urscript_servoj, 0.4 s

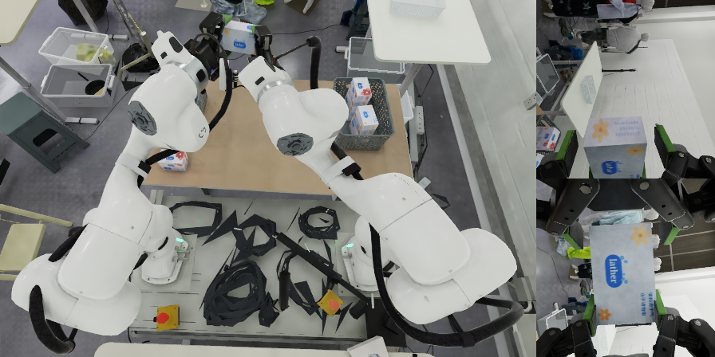R joints 0 -39 40 -125 -50 165 -6, 392 32 565, 95 29 -11, 14 -9 99, 55. L joints 4 -54 -37 -138 -46 170 -70, 406 101 569, 91 -37 -17, 14 -10 98, 81. Camera -221 -24 1069, 42 2 -91, 4 -100 0
servoj([-0.0023, -0.6813, 0.6965, -2.1811, -0.8789, 2.8795, -0.1006]) # right
rq_move(82) # right
servoj([0.0724, -0.9398, -0.6467, -2.4133, -0.8093, 2.9678, -1.2237]) # left
rq_move(2) # left

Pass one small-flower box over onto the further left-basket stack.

servoj([-0.0039, -0.6812, 0.6967, -2.1796, -0.8813, 2.8815, -0.0973]) # right
rq_move(206) # right
servoj([0.0793, -0.9347, -0.6560, -2.4062, -0.8125, 2.9735, -1.2298]) # left
rq_move(1) # left
